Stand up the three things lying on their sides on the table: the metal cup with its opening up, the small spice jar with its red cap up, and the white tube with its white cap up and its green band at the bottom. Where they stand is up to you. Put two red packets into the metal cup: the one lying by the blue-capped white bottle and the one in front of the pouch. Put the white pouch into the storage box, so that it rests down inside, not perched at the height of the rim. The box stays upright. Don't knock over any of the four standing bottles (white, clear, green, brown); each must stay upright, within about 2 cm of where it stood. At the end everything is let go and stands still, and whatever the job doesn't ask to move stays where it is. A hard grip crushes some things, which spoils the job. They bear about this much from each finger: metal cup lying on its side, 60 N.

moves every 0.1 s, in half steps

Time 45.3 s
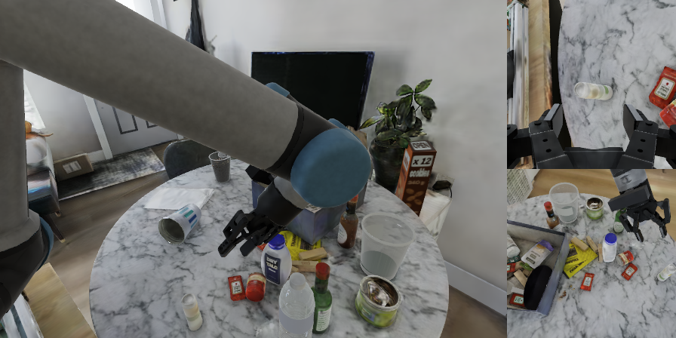C527 R485591341433574491558560556056

R542614518483572445500
R544606518487576445500
R542594518489576447500
R540582516493576450500
R536568515498574454500
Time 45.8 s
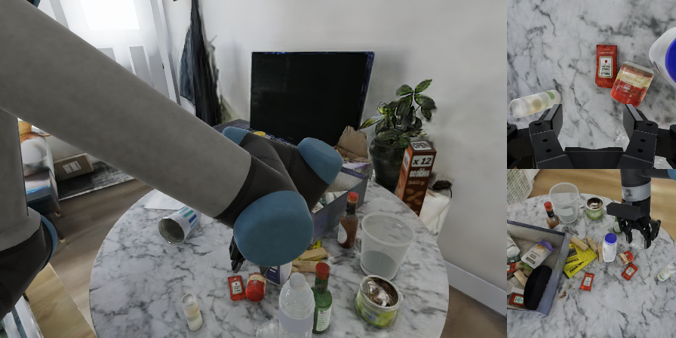C527 R492607344456590506588541523056

R529554513500570458500
R525542512502562462500
R519532510505554467500
R513522509506544475500
R509514505504532482500
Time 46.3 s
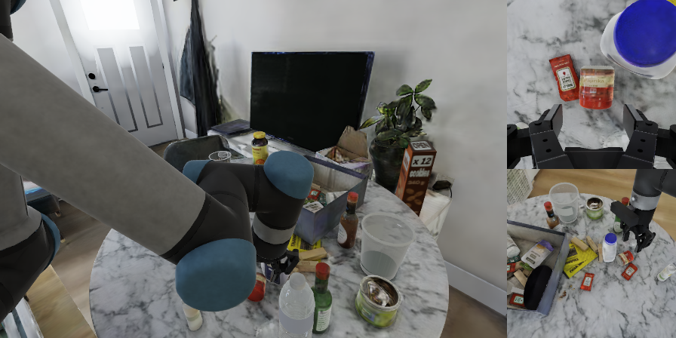C527 R496614346481597518597521490056

R502510504503520490500
R500506502501512494500
R498504502502506498500
R496504500
R496504500
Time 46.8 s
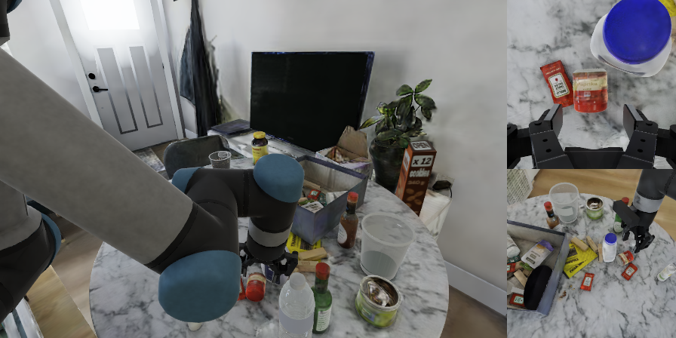C527 R497615346486597520597517484056

R496504500
hold
hold
hold
hold
R498512502498500500515
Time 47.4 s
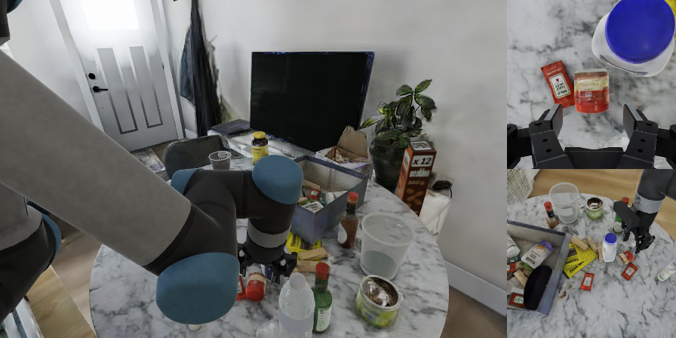C527 R497615346486597521597517484056

R496524504498500500515
R495534507498500500515
R493542509500500500515
R493546511500500500505
R491548511
